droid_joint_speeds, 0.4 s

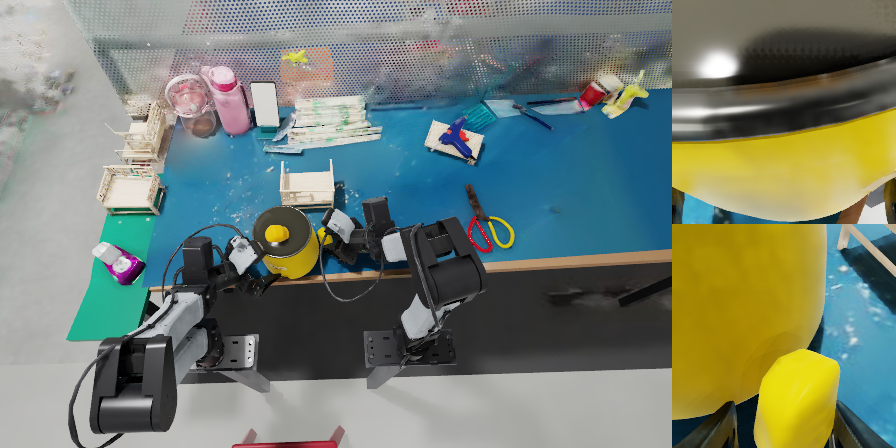R joints 15 93 26 15 -40 -37, 271 -43 27, 29 75 -60, 92 -38 -3, 47. L joints 0 56 5 6 44 36, 209 113 49, 50 -69 -51, -81 -58 -1, 98. Camera -161 -34 940, 47 -3 -88, -3 -100 2

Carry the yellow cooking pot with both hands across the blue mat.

[0.00, -0.01, 0.06, -0.10, 0.01, 0.01, 0.52, -0.09, -0.13, 0.23, -0.51, -0.19, 0.04, 0.00]
